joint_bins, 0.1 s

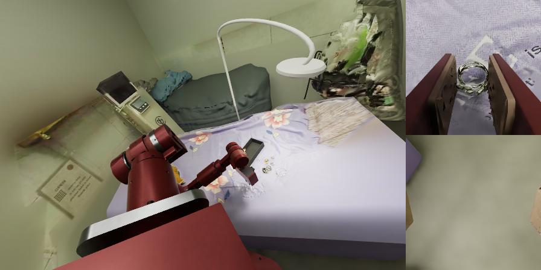R joints 119 -77 -85 -77 19 53 -9, 518 -402 -19, 52 2 -85, 0 -100 -2, 74. L joints 61 88 -84 -103 -7 104 -14, 377 435 58, 6 -8 -100, 10 -99 8, 17. Base. Head 68 56. Camera 232 67 804, 8 78 -63, 85 -38 -36

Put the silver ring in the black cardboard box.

128 128 128 128 128 128 128 255 128 128 128 124 128 131 127 0 128 128 128 128 128
